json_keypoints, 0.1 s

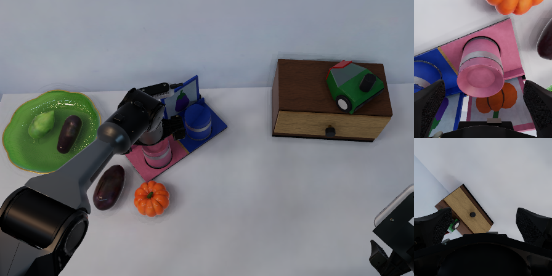R 192 -323 195, 66 -10 -75, -53 64 -56, 96. L 430 139 100, 26 8 -96, -27 96 0, 98. Camera 3 2 855, 49 1 -87, -1 -100 -2
{"right": {"points": [112.7, -310.4, 284.4, 222.6, -359.9, 227.4, 161.0, -285.6, 162.6]}, "left": {"points": [398.3, 130.1, 215.6, 413.9, 196.3, 100.4, 445.3, 82.2, 99.9]}}

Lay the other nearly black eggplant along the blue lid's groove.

{"right": {"points": [112.6, -310.3, 284.5, 222.8, -360.3, 227.9, 160.7, -285.2, 162.5]}, "left": {"points": [381.8, 147.2, 238.8, 403.4, 203.1, 119.2, 425.8, 87.1, 127.6]}}
